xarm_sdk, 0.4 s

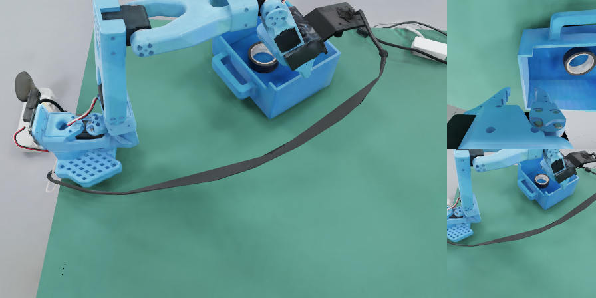R 263 90 106, 38 13 -92, -49 87 -8, 29. Camera 167 -305 583, 0 48 -88, 100 1 0
arm.set_servo_cartesian([263.3, 89.5, 105.7, -175.0, 22.9, -148.7])
arm.set_gripper_position(211)

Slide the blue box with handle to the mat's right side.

arm.set_servo_cartesian([268.5, 93.6, 93.1, -174.6, 23.8, -148.3])
arm.set_gripper_position(215)
